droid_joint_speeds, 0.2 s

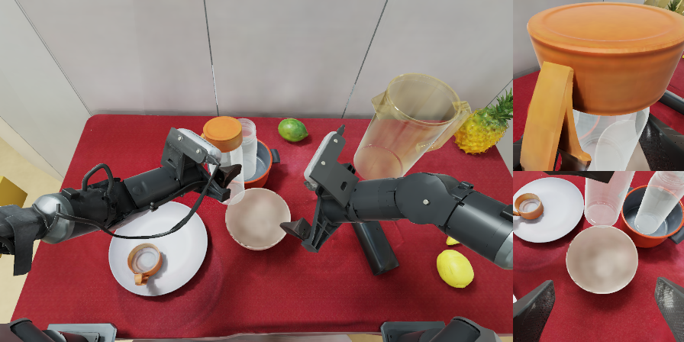R joints 33 70 -41 31 33 -50, 228 -91 215, 32 56 -76, 86 -50 0, 90. L joints -29 88 -34 34 -28 -35, 322 49 213, 62 -66 -42, -66 -73 18, 63. Camera -2 -1 702, 53 -2 -85, -1 -100 2

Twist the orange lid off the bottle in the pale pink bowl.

[0.00, 0.00, 0.00, 0.00, 0.00, 0.00, 0.10, 0.06, 0.17, -0.04, 0.63, -0.46, -0.04, 0.48]
